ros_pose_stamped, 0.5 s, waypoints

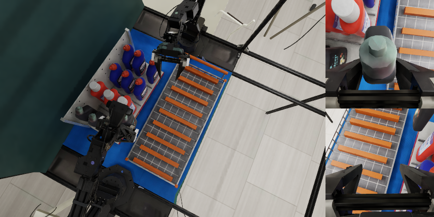R -33 -109 326, -21 70 -68, 96 28 -1, 62. L 42 153 304, 5 -43 -90, -100 -10 -1, 41. Camera -139 164 1029, 9 -19 -98, -90 -44 0
right_pose: {position: {x: -0.0331, y: -0.1093, z: 0.3260}, orientation: {x: -0.552, y: -0.731, z: -0.236, w: 0.324}}
right_gripper: {position: 0.0619}
left_pose: {position: {x: 0.0425, y: 0.1531, z: 0.3036}, orientation: {x: 0.722, y: -0.656, z: 0.167, w: 0.145}}
left_gripper: {position: 0.0414}

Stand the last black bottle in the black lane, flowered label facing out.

right_pose: {position: {x: -0.0311, y: -0.1320, z: 0.3131}, orientation: {x: -0.590, y: -0.727, z: -0.222, w: 0.273}}
right_gripper: {position: 0.0623}
left_pose: {position: {x: 0.0895, y: 0.1967, z: 0.2745}, orientation: {x: 0.673, y: -0.698, z: 0.173, w: 0.172}}
left_gripper: {position: 0.0000}
